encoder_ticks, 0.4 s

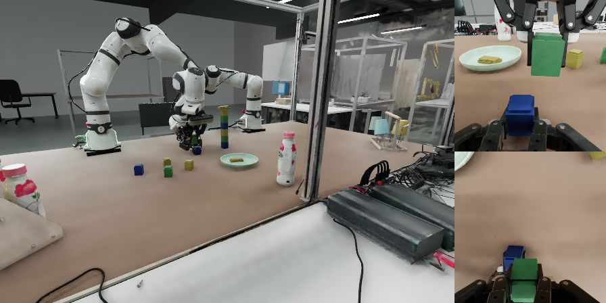R joints -87 -34 126 -119 47 118 11, 353 -137 89, -27 5 -96, 0 -100 -6, 32. L joints 58 -77 -128 -93 30 142 -125, 324 -107 16, 94 1 -34, 1 -100 0, 32. Camera 1441 -610 386, -81 51 -29, 53 85 0
1063,1666,3479,696,2582,3395,2169,32,2705,1169,588,992,2391,3662,627,32

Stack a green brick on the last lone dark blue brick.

1048,1657,3508,709,2618,3387,2158,0,2705,1169,588,992,2391,3662,631,0
